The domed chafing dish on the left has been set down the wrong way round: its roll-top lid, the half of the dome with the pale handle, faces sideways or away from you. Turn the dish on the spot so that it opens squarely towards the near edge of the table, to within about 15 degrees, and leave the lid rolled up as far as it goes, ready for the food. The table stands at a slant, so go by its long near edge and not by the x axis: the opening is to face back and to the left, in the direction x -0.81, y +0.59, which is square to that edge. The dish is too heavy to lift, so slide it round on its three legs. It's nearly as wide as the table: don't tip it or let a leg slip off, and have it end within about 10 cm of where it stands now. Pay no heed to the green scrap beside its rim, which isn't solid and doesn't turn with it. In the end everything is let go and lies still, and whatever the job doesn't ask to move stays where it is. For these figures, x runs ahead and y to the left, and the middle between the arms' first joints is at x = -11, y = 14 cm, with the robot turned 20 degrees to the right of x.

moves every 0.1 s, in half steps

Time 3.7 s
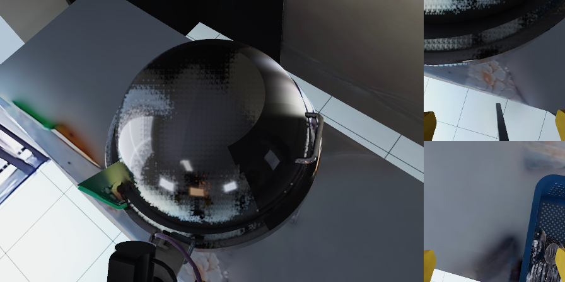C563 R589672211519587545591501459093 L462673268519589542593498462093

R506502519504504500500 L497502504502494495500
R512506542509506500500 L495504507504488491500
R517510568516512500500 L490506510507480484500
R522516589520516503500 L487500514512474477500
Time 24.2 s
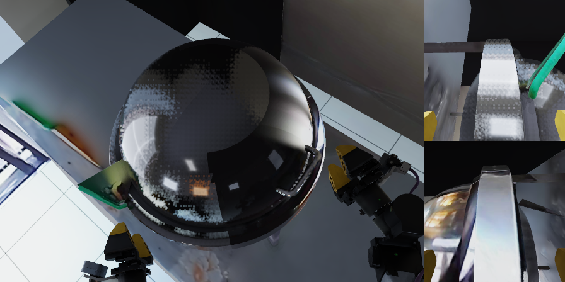C563 R544690329449500586497600498092 L429692292481502598499400502093

R468500500499496498500 L521498518500508500500
R462500501499494498500 L524498526500508500500
R450502500497492499500 L534496532500512500500
R442500498497490499500 L535484533504512500500
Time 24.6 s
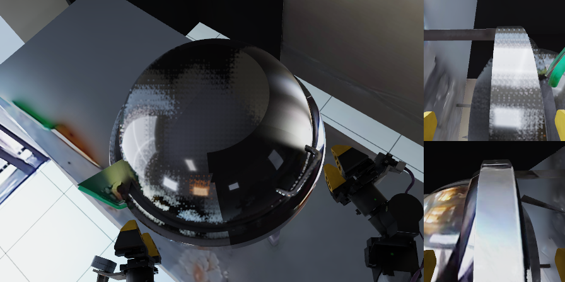C563 R541690329447500585497600498092 L433696294486507599498400506093

R442502498497492499500 L536468535510512501500
R449504499497492499500 L536458535512512500500
R463506500497494499500 L528460530510510501500
R470504499 L529464527508510502500
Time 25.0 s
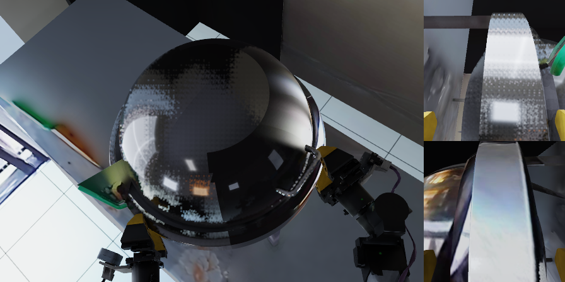C563 R534689328444500583497600499092 L437694297490505599498400505093

R472504499 L528470526506510503500
R470504500497496499500 L528472526506510503500
R470504500 L528476526505510504500
R472504499 L527476524504512503500
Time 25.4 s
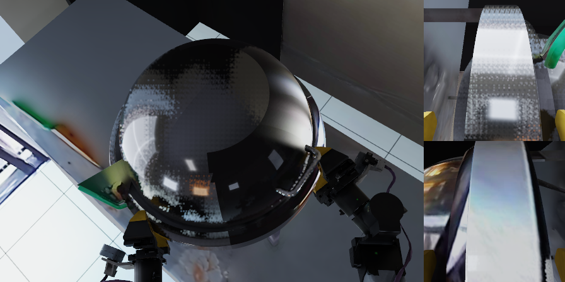C563 R531689328443500582497600499092 L439692298491504600497400503093

R475502500497496499500 L529476523502512503500
R477502499 L531476522502512503500
R478502501 L525478520500510504500
R479504500 L512482518500506504500
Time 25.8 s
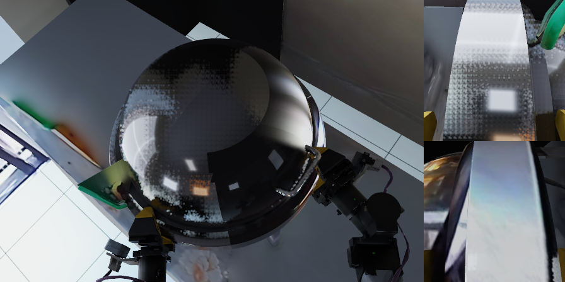C563 R530689328442499581497600499092 L443690300496503600497400503093

R482504501 L505486518
R482506501497498499460 L504488516500502504460
R482504501497496499460 L503488514500502504460
R479508500495496498460 L503492514500502504460
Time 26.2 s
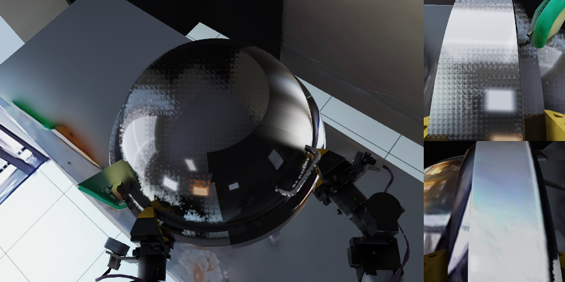C563 R530688328443499582497600499068 L444689300497501600497400501068

R478506498496496497460 L502500512496502505460
R478506498496496497460 L502500512496502505460
R480506497496496497460 L504500511497502504460
R482506496496494497490 L503500510
